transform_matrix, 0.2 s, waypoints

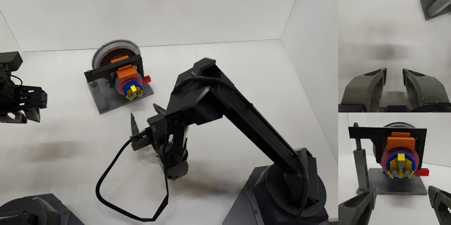R 301 16 111, 95 31 0, 31 -95 0, 67. L 258 298 206, 16 1 -99, -2 -100 -1, 27. Camera -119 -3 715, 56 -8 -83, -15 -99 -1
right matrix: -0.001 0.310 0.951 0.301 0.000 -0.951 0.310 0.016 1.000 0.000 0.000 0.111; gripper: 0.067
left matrix: 0.987 -0.021 0.157 0.258 -0.023 -1.000 0.007 0.298 0.157 -0.010 -0.988 0.206; gripper: 0.027

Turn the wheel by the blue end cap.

done
